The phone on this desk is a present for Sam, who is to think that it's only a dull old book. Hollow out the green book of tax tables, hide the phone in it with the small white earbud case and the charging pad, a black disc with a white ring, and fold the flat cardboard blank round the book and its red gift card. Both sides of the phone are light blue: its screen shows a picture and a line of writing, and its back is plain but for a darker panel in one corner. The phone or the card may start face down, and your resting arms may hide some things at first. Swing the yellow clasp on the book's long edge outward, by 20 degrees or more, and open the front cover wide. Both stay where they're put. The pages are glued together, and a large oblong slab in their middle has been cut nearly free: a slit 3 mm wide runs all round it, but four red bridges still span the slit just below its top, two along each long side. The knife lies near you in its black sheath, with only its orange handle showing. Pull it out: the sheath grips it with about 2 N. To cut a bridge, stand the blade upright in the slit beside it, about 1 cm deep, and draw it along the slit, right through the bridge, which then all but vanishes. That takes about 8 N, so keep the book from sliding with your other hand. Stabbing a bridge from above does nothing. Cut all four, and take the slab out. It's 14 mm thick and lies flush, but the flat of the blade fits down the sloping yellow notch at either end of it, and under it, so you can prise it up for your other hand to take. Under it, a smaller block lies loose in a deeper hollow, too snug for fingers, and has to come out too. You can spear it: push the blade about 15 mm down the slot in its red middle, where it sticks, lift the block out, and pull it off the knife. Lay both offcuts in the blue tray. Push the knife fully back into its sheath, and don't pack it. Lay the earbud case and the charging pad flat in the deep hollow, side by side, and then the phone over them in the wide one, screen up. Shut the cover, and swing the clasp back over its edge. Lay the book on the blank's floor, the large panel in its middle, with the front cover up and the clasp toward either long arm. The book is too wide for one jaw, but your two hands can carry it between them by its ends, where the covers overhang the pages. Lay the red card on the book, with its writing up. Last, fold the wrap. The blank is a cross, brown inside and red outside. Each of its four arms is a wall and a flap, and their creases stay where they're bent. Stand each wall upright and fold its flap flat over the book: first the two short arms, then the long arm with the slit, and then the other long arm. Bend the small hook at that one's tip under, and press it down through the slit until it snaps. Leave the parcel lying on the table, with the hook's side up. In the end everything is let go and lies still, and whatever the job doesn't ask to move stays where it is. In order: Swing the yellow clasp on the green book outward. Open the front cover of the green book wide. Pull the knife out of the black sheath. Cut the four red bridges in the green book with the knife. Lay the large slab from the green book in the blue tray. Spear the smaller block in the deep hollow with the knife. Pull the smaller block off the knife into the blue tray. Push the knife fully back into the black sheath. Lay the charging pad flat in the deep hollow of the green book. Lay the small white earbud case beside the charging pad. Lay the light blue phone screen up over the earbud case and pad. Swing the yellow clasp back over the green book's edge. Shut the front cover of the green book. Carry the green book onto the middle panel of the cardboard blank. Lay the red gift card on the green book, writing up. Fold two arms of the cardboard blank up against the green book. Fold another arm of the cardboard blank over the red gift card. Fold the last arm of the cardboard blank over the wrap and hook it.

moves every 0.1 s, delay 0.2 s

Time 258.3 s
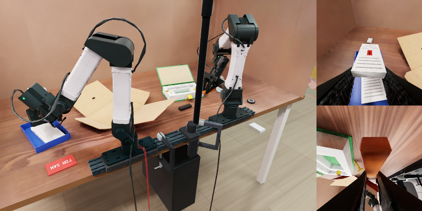C530 R561626504455586476553504415019 L385614430440546566575502566055

R495510490496501503490 L500521493500497495490
R495507490496501502490 L500518493500497495490
R495504490496501502490 L500515493500497496490
R495504490496501502490 L500514493500497496490
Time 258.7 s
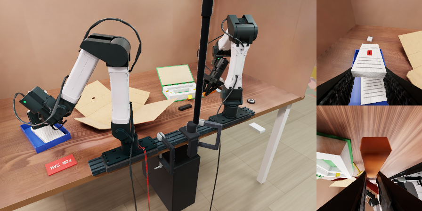C530 R561628504454586476553504415019 L385617430441546566575502566055

R495504491496501502490 L500514493500497496490
R495504491496501502490 L500515493500497496490
R495504491496501502490 L500514493500497496490
R496503491496501502490 L500515493500497496490
R496503491496501502490 L500515493500497496490
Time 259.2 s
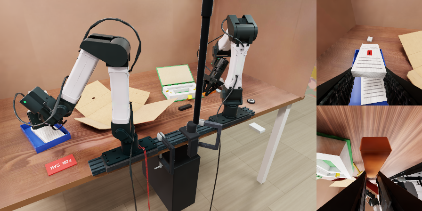C530 R561628504454586475553504415019 L385617430440546566575502566055

R495504491497501502490 L500515493500497496490
R495504492497501502490 L500514493500497495490
R496503491496501502490 L500514493500497495490
R496503491496502502490 L500514493500497496490
